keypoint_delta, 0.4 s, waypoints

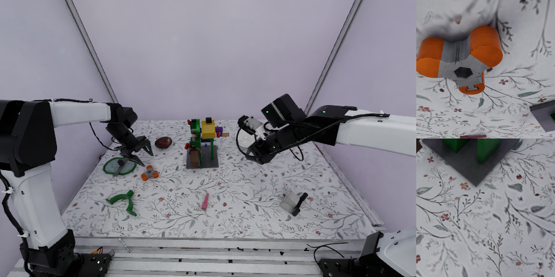R 145 401 369, -38 83 42, 71 -2 70, 48. L -272 504 434, 43 90 -11, 40 -8 91, 56. Camera 598, -1 67 74, 100 2 0

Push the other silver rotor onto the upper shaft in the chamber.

R500500500497500497503500503 L519505505476517481422516509
